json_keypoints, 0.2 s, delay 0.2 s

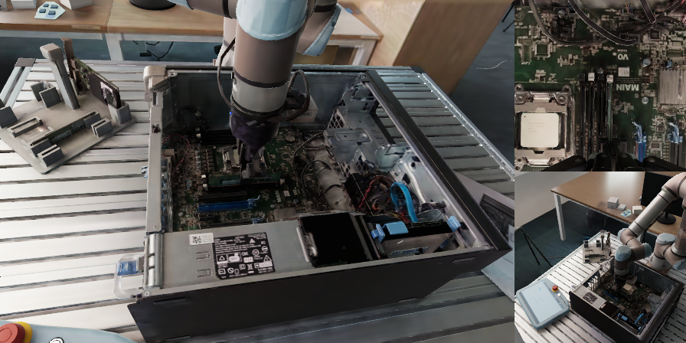R 412 -65 62, 1 1 -100, 100 0 1, 2. Camera 766 -171 493, -63 22 -75, 19 97 13
{"arm": {"points": [410.6, -65.2, 181.7, 400.9, -64.5, 61.6, 422.7, -64.5, 61.8]}}

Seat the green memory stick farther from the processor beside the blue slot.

{"arm": {"points": [410.9, -65.2, 175.3, 401.9, -64.5, 55.3, 421.9, -64.5, 55.4]}}
